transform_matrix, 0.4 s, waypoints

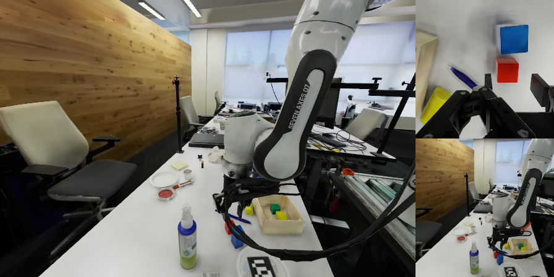R 504 45 68, 0 0 -100, 84 54 0, 50. Camera 481 467 486, 24 -91 -33, -96 -26 1
matrix: -0.538 0.843 0.001 0.504 0.843 0.538 0.005 0.045 0.003 0.003 -1.000 0.068; gripper: 0.050

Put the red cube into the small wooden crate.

matrix: -0.543 0.839 0.011 0.514 0.839 0.543 -0.001 0.047 -0.007 0.009 -1.000 0.037
